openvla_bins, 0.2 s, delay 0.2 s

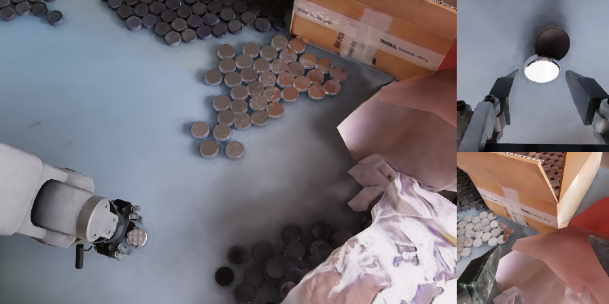R 388 -94 782, -15 -52 84, 99 -13 9, 88. L -170 153 965, 15 28 95, 30 -93 23, 47. Camera 977, 0 -39 -92

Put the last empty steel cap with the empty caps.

128 128 128 128 128 128 255 128 128 127 128 128 128 77
